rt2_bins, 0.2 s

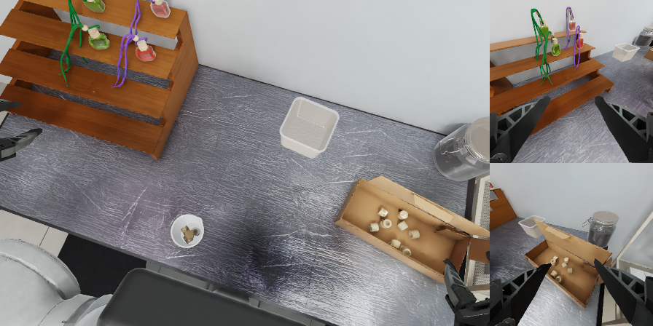R 262 -395 173, 76 34 -56, 40 -91 -1, 82. L 260 508 184, 73 -39 -56, -49 -87 -3, 82. Camera 117 -11 821, 29 9 -95, 31 -95 0

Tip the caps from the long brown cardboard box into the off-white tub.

0 127 129 127 127 129 131 0 128 128 128 128 128 128 0
